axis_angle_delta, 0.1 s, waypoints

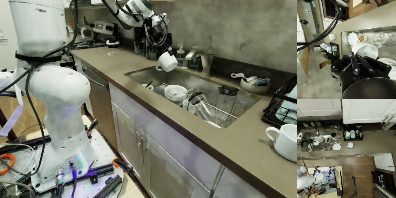R 538 32 179, -3 -78 -62, 0 62 -78, 7. Camera -20 -489 354, 54 68 -50, 78 -62 0

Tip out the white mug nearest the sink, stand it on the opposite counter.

position: 1.4 1.0 0.3; rotation: -1.00 -0.01 0.06 17.0; gripper: 0.0
